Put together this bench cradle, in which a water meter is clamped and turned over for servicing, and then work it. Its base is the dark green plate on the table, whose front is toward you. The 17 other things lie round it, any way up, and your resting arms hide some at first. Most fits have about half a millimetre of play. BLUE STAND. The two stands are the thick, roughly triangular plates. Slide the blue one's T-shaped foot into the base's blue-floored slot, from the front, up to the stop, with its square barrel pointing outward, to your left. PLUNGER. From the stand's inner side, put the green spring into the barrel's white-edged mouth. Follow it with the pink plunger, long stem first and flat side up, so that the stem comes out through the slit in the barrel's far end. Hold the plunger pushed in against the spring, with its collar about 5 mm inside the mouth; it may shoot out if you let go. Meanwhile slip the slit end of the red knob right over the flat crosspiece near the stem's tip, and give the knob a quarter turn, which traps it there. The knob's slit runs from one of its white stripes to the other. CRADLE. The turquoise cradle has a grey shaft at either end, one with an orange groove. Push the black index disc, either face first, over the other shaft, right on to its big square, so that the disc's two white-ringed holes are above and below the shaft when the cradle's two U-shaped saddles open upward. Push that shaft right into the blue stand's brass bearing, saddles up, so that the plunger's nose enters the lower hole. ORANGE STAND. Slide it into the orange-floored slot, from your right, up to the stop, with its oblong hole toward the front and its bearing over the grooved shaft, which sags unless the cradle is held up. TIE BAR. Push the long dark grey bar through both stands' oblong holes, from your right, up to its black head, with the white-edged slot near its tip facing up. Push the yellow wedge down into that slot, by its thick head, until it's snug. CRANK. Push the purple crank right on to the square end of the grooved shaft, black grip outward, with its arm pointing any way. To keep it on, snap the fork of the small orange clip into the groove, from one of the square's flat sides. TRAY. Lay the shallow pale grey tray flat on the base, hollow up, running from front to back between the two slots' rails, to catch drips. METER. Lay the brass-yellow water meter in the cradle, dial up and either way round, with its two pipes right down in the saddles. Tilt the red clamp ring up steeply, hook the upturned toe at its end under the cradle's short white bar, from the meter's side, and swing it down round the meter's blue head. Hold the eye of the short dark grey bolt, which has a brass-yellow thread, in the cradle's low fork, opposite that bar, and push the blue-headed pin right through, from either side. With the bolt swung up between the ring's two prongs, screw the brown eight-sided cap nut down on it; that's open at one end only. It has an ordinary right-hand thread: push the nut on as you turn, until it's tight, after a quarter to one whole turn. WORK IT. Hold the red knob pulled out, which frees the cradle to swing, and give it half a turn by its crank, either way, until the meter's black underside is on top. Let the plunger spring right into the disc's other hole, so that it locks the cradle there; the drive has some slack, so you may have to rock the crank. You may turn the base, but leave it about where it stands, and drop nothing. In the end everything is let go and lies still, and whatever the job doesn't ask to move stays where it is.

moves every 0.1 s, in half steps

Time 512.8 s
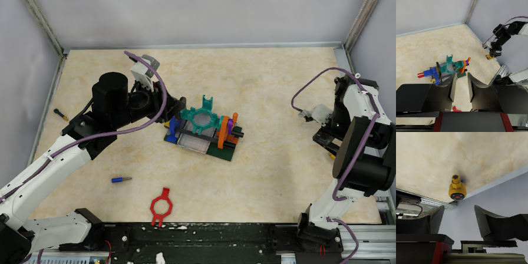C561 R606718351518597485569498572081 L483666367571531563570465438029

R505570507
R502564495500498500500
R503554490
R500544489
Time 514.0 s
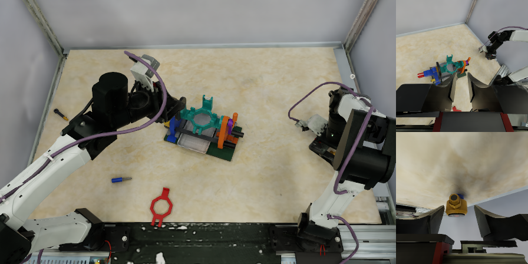C561 R607731351518597484568499573080 L483666367571531563570465438029

R497514482
R497514482
R495512482
R496510484
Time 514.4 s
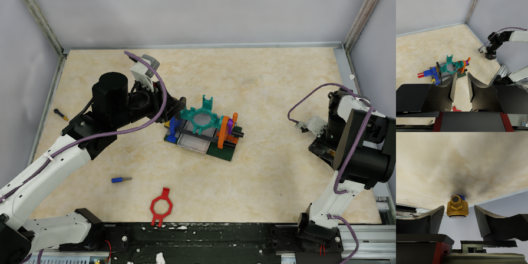C561 R606732349518597483568500573080 L483666367571531563570465438029

R498506488
R500504494
R500502496
hold
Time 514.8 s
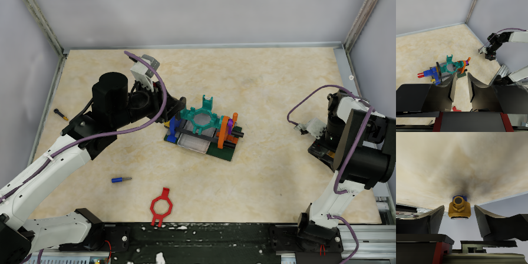C561 R606733348518597482568501573080 L483666367571531563570465438029

hold
hold
R502500499500500500460
R502500499500500500460
R500500500500500500460
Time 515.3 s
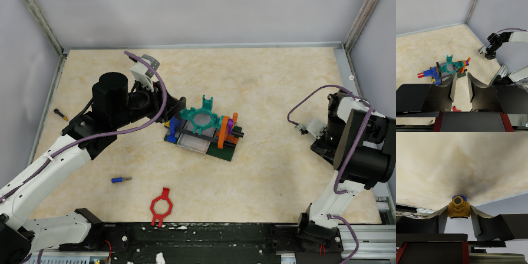C561 R606733348518597482569501573055 L483666367571531563570465438029

R500500500500500500460
R500500500500500500460
R500500500500500500460
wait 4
R483478517511504506490 L494478485483500472500
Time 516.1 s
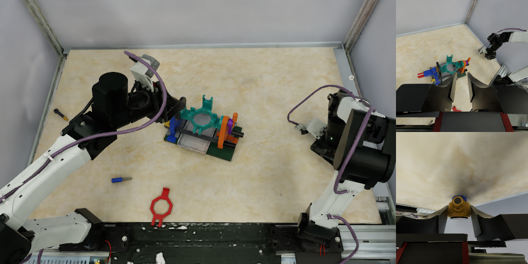C561 R606733348518597482569501573056 L483666367571531563570465438029

R465456537521508511490 L491454471465498447500
R431442589547510521490 L484450470448496421513
R403430638569512529490 L480458469439496408513
R376416668584506534490 L482492475434500408526
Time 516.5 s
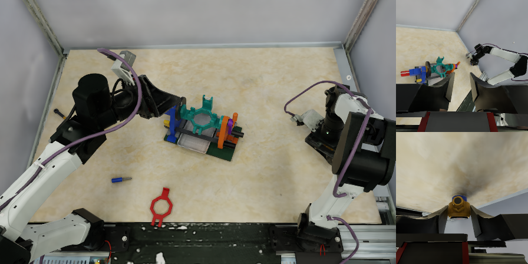C561 R598730356509599496570496571056 L479658365577517562556434449043

R364412679588504539490 L486514482431504411517
R353406668585500547490 L490526491435504420520
R348398662582498550490 L489528498441504426508
R337384651579492555490 L501536504454504447506
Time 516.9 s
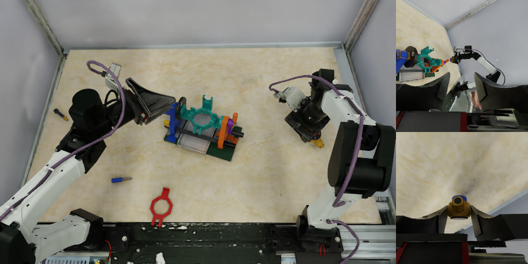C561 R579724374491596525570489570056 L477663365580506560527408473065

R329370641579488560490 L512550508464504467500
R320354628577482565490 L512542504476504482500
R315342615575478567490 L506528498485502489500
R308332591570474569490 L502516493491502493500
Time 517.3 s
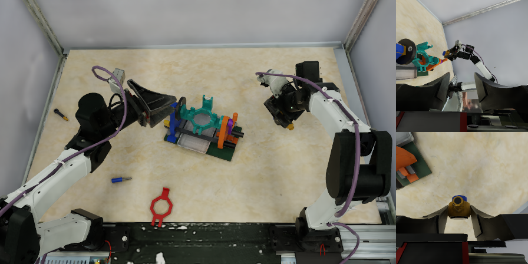C561 R556714386466583545568488573056 L478667368581504559518403482065

R303326574567468573490 L500514494492502497500
R303320544563462574490 L500520494490502497500
R303316523559456576490 L500524494489500500500
R308314493554450573490 L500524494489500500500
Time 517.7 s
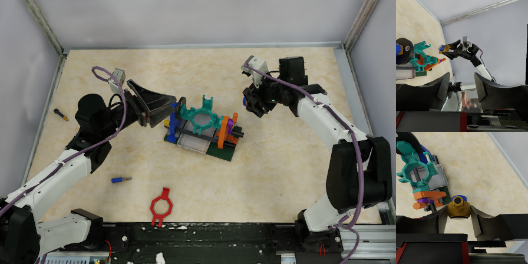C561 R531700390439560552559491580056 L478667367581503558516403483065

R311312470552446574490 L499520496492500501500
R320314445549440571490 L499512498
R329314425547436572490 L500506500
R349324410544436564490
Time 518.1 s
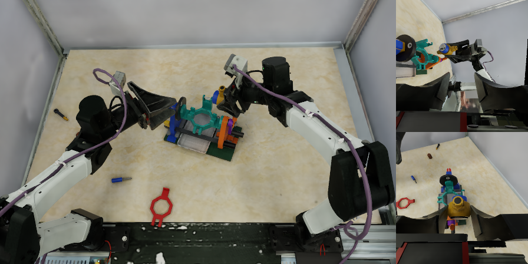C561 R507687383415536540541496591056 L478669367581504558516402485065

R366332402543438561490
R393360413538450548490
R416384427532460537490
R448402454528474528490
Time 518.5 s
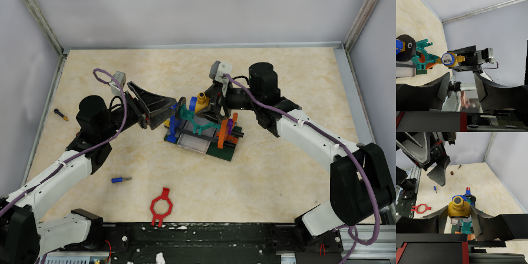C561 R492680372405520523522495597056 L478669367581505558516402485065

R470412473526482524490
R483418483523488521490
R488422485522490519490
R488424485522490519490
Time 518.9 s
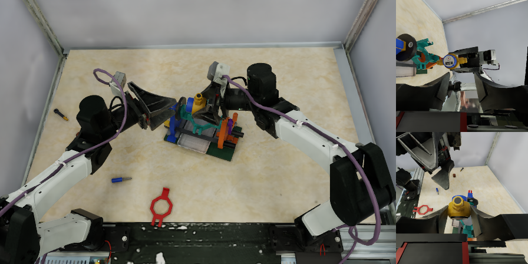C561 R491678371404518520520495598056 L478669367581505558516402486065

R488424485522490519490
R489428487522492517490
R492440490520494514490
R492460497514496509490
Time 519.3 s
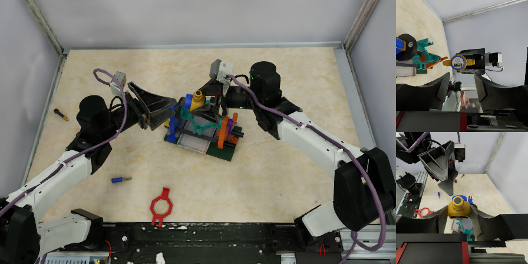C561 R490671369402510518516489598056 L478669367581505558516402486065

R495480504508500505490
R497494508
R499502509
R498504507
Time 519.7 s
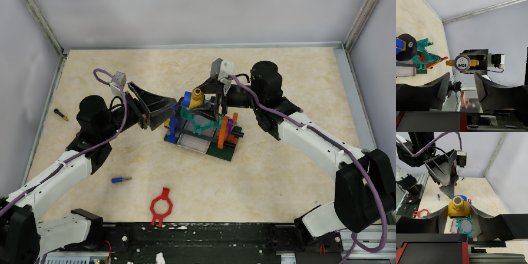C561 R489668369402507517516486598056 L478669367581505558516402486065

R501506508
R501506508
R501506508
R500506506
R500506506
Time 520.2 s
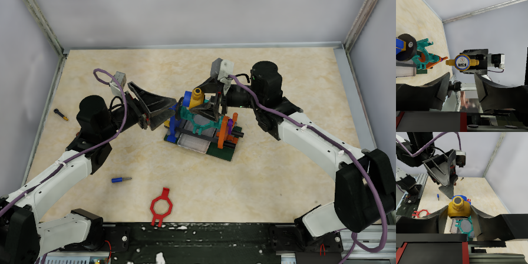C561 R489668369402507518517486598056 L478669367581505558516402486065

R500506504
R499504503
R499504503
hold
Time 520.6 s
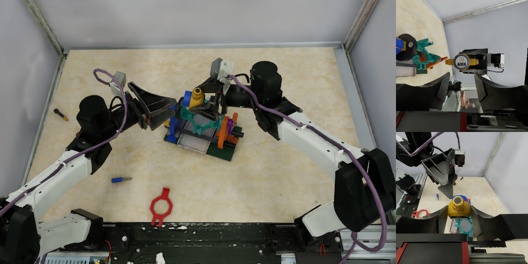C561 R489669369402508519517486598056 L478669367581505558516402486065

hold
hold
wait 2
L513498512
L523498521
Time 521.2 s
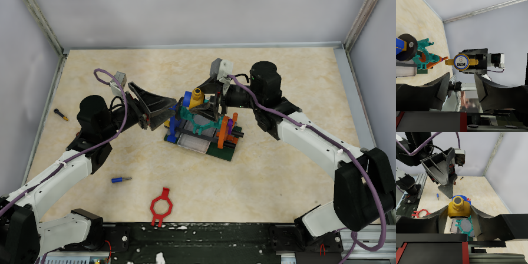C561 R489669370402508518517487598056 L479671367582507557517402487065

L528496528
L530480527507498497500
L525458527513498495500
L522450524515498494500
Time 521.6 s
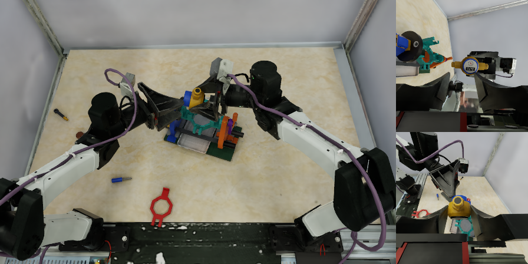C561 R489669370402508519518487598056 L482675370582511557519402492065

L518452519515498494500
R499498496 L518458514513498495500
R499498496 L520464514511500496500
R499498496 L521466515510500494500
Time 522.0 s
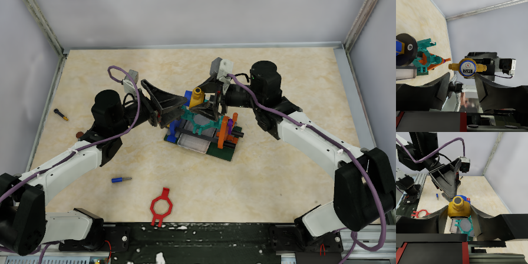C561 R489669370402508519518487597056 L485674371582510556519402490065

R499498496 L520466518509500495500
R499498496 L514468514509498495500
R499496496 L509468512509498495500
R499496498 L505468509509498495500
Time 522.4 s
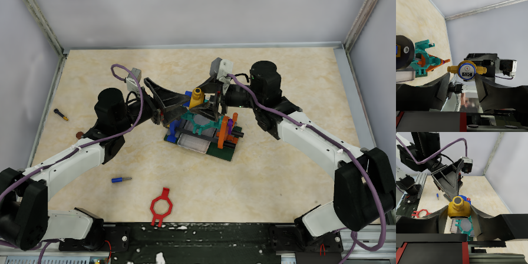C561 R489669370402509519518487598056 L486674372583510556519402489065

R499496498 L505468509507498495500
L505468509507498495500
L505468509507498495500
L505472507507498495500
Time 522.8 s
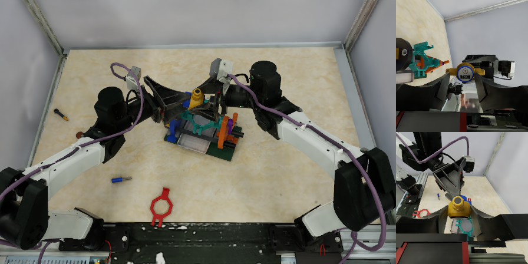C561 R489669369402508518516487598056 L486672373582508556518402488065

L503480503
R501498504 L503488501
R501498504 L500492500
R501498504 L500494500
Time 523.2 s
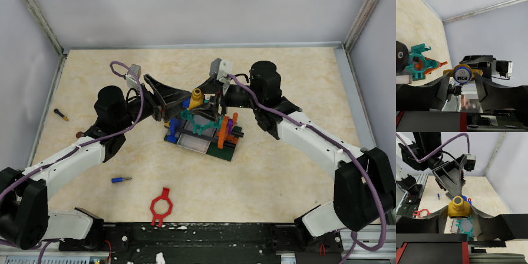C561 R489669369402508517516487598056 L487671373582507557517402486065

L500496500
hold
hold
L499500498500500500460
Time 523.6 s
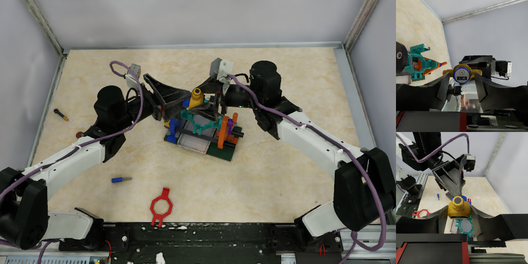C561 R489669369402508517516487598056 L487670373582506557517402486061

L499500498500500500460
L499500498500500500460
L501500497500502500460
L501500497500502500460
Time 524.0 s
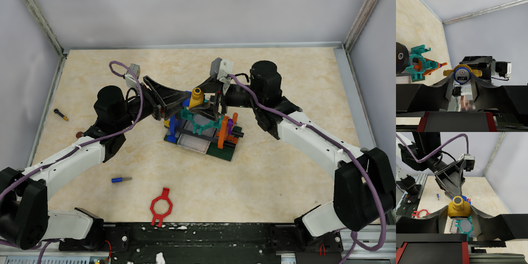C561 R489669369402508518517487598056 L487670374581506558517402486042

L501500497500502500460
hold
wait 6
R499502498499498498520
R501502497499498498520
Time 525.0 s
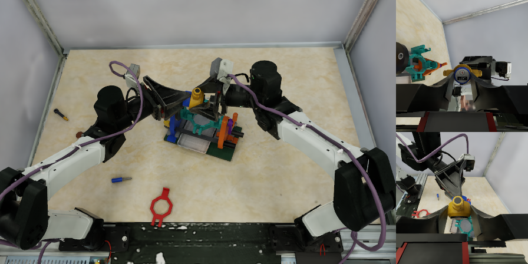C561 R489668370402507518517486598064 L487671374582506558517402487042

R501502497499500498519
R501506497
R501512497 L497492503
R501510497 L497492503
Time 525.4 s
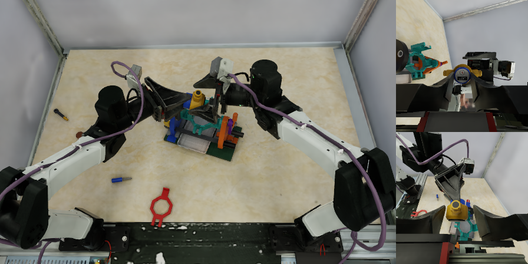C561 R489667370402507518517485597074 L487671373582507556517402488042

R503510497 L497492503
R503510497 L497492503
R503510497 L497492503
R520508490495496498500 L497492503
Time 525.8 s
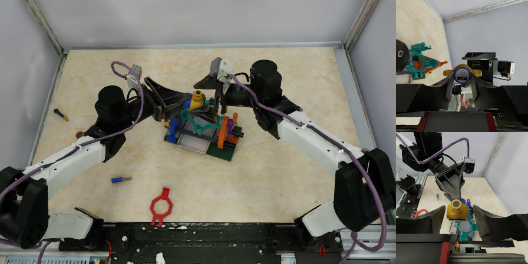C561 R489668369402508518517486598074 L487671373582507556517402488042

R533508485495494498500 L497492503
R540508482497494499500 L499492503
R538512481496494500500 L498492501
R532522483495494498500 L498492501
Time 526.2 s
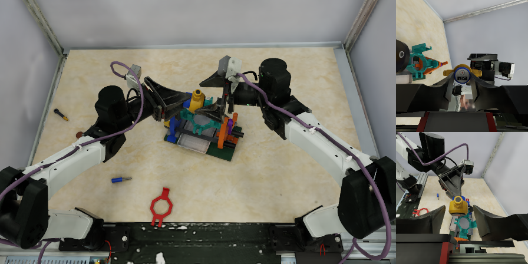C561 R494665368402506517516483597074 L487671373582507557517402488042

R527530485490496497500 L499494498
R527532492490498495500 L499494498
R527530492490498497500 L499494498
R525528492492498497500 L499496498
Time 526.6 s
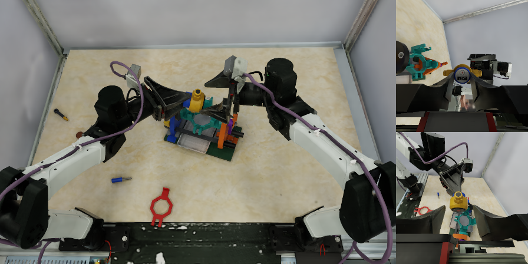C561 R497665368402507518517484597074 L487671374582507557517402487042

R525528492493498498500
R521530492492498497500
R515530490490498497500
R509530490490498497500
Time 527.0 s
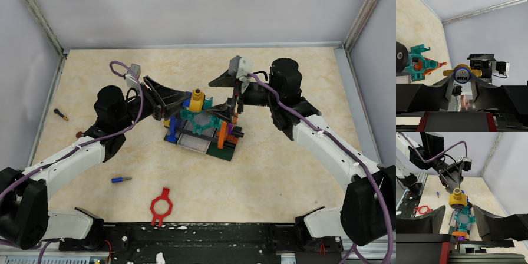C561 R499664368402507519517483597074 L487670373582506557517402486042

R507530491490496497500
R506532493490498497500
R506532493490498497500
R505528496493498498500
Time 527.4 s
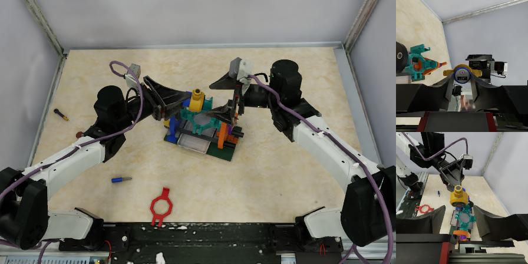C561 R500666367402508518517485597074 L487670373582506557517402486042

R503518497
R500508500
R498502501
hold
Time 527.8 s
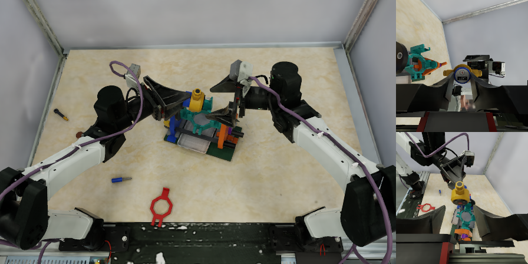C561 R500668367402509517516487598074 L487670373582506557517402486042

hold
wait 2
R534528517477526490500
R572558530453552479500
R621580537433580470500 L498536518495490543490
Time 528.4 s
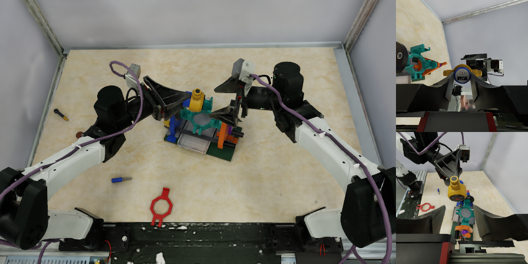C561 R505671369405514526526494596074 L487671373582507557518403486042

R655586534424596465500 L494570534491478583490
R672584523424602463505 L500580543499480618490
R679586514423604461505 L501578542506486637490
R683578506425604461507 L498594535506498648490
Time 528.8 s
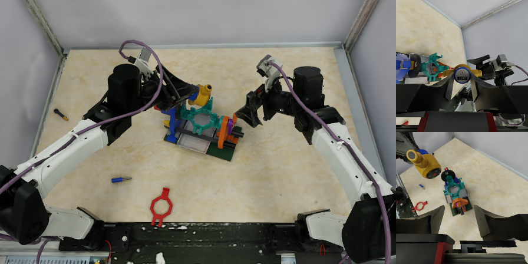C561 R529684374430543557568515572079 L491671380568534565557419483042

R685562501430602458500 L489616526502504654490
R687546494436600456506 L481618516501512652490
R688544487438598455500 L474604510501520647490
R677544481440590457500 L488580509503522619490
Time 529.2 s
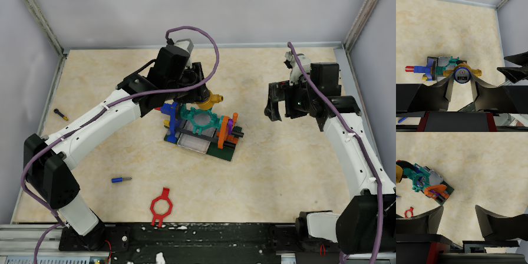C561 R555691376470570564595515528085 L497682385541566563591468474042

R667536476443582458500 L504562509505520595490
R628518482459562466500 L493566498502514566490
R598504492471546475500 L482570492498508546490
R559494492485528482500 L470556490497502531490
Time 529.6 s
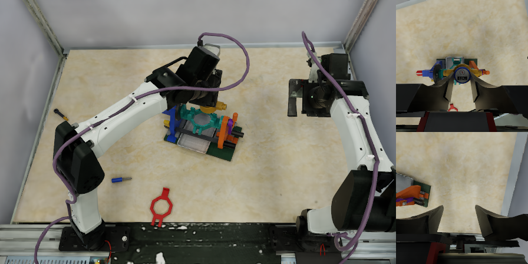C561 R572696375497585553600504499085 L500689386528573562594493466042

R534486493491516488500 L469542493496498523490
R519482495496510491500 L474528495496498519490
R514482497498508494500 L479522495498498516490
R513480499500508496500 L481522495498500516490
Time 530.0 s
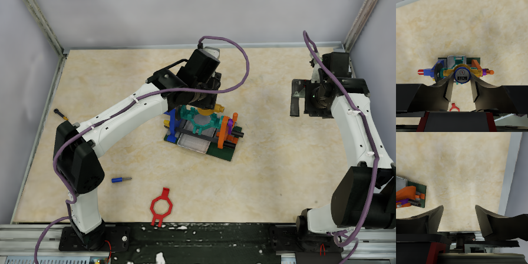C561 R574697374501586550600502495085 L499690386526574562594496466042

R511480500500506496500 L481522495497500514490
R509484501500506496500 L483522494497500514490
R506490500 L484522493494500513490
R503498497 L488520492495500508490
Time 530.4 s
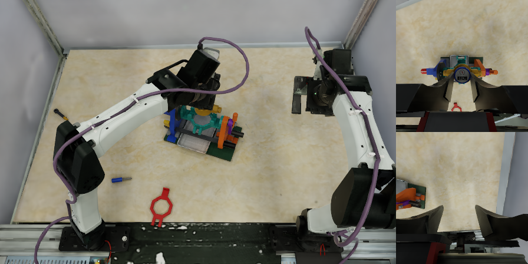C561 R576694375504586551600500493085 L497691386522575562594500466042

L493516494496500506490
L499510496
hold
hold
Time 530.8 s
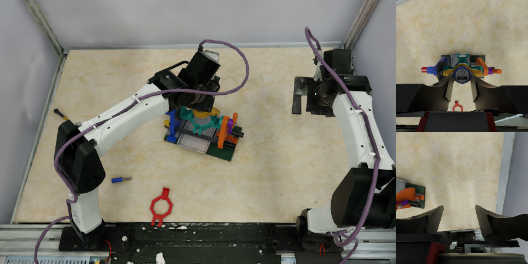C561 R576694374505586550600499492085 L496693385520577561594502466042

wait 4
L503504501
L503510501
L503512503
L505508502
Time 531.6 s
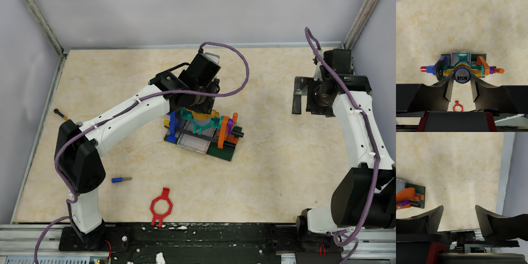C561 R576694374505586550600499492085 L496695384519578560594503466042

L507500506
L509494507
L507494508
L507494506
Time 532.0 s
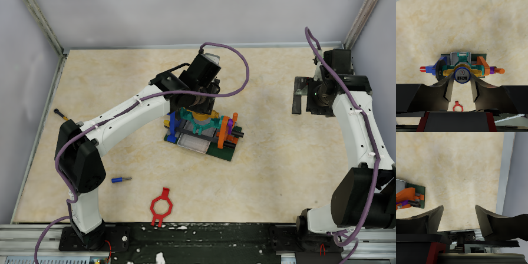C561 R576694374505586550600499492085 L496695384520577560594502466042

L507494506
L506496504
L503498503
hold
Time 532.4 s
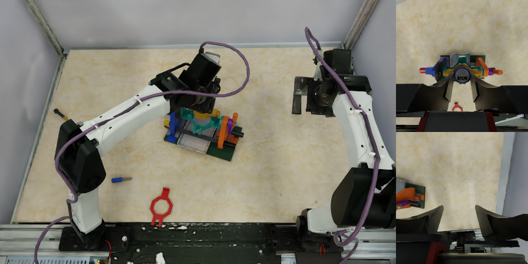C561 R576694374505586550600499492085 L497695385521576561594502466042

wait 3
L497500499
L497500497
L497502497
hold
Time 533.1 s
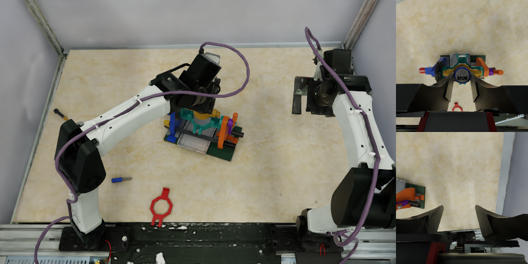C561 R576694374505586550600499492085 L497695385520577561594502466042

hold
L500494500
L500494500
L500494500
L500494500
L500494500
L500494500
L500494500
L500494500
L500494500
L500494500
L500494500
L500494500
L500496500
L500496500
L500496500
L500494500
L500496500
L500496500
L500496500
L500496500
L500496500
L500496500
L503500501
L503504503503500497490
L503508503
L503516501
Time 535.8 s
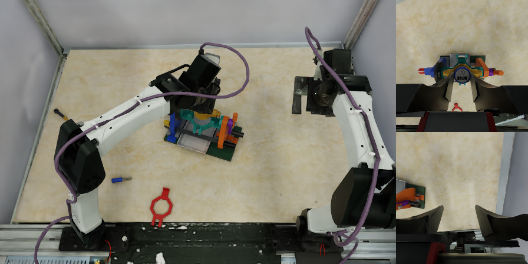C561 R576694374505586550600499492085 L497696385521576562594501466042

L500516500
L500518500
L502518499
L502514499
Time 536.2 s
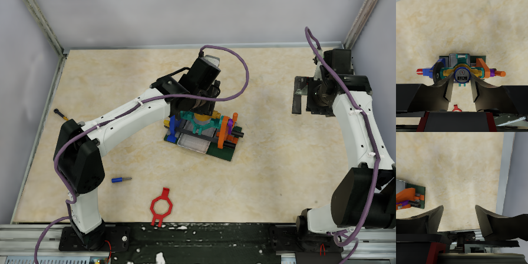C561 R576694374505586550600499492085 L497698385521576562594501466042

L499516498
L499516496498500501490
L496520495
L496522495
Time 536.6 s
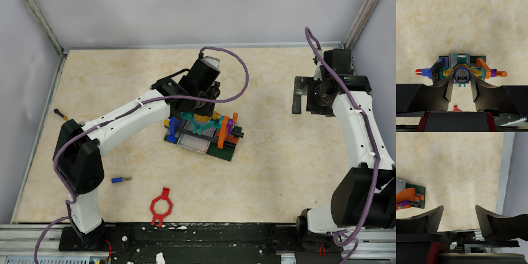C561 R576694374505586550600499492085 L497699385522575562594501466042

L496522495
L496522495
L496520495
L496522495
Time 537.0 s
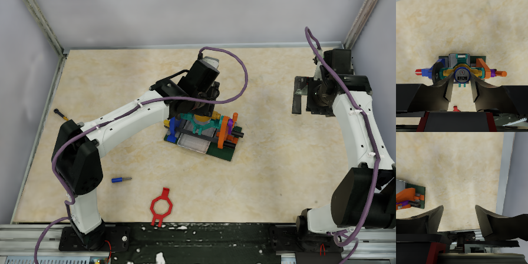C561 R576694374505586550600499492085 L497699385522575563594500466042

L496520495495500504490
L498520494495500504490
L498520494495500504490
L498520494495500504490
L500500500500500500490
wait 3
L499508498498500501490
L499514496497500503490
L496518495495500504490
L495524493494500507490
L495528493492500507490
L495532491490500508490
L494536490488500509490
L492540490489500511490
L493544488487500511490
L491548488487500511490
L491548488487500511490
L491546488487500511490
L491546488487500511490
L493546488487500511490
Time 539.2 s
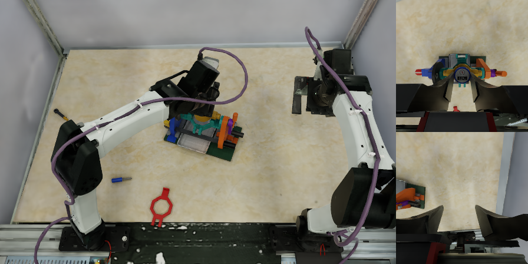C561 R576694374505586550600499492085 L497699385522574563594501466042

L491546488487500511490
L491546488487500511490
L491546488487500511490
L492544490487500511490
L493536492488500509490
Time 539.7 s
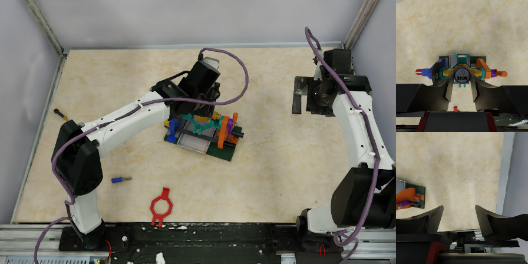C561 R576694374505586550600499492085 L497699385521574563594501467042

L494528496492500507490
L495518498495500504490
L498510501496500501490
L500504500498500501490
L502498499499500498490
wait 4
L497500499496500501490
L495502498493500505490
L493500498491500505490
L494498500491500505490
L498482507
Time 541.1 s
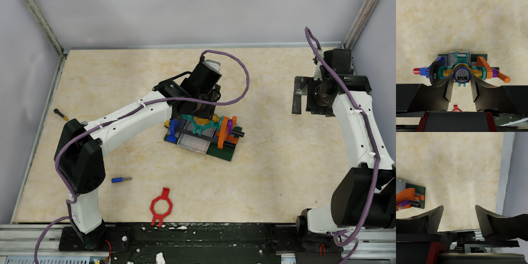C561 R576694374505586550600499492085 L497701384520577560594502466042

L502458510501500497490
L504456509
L504458509
L502460510
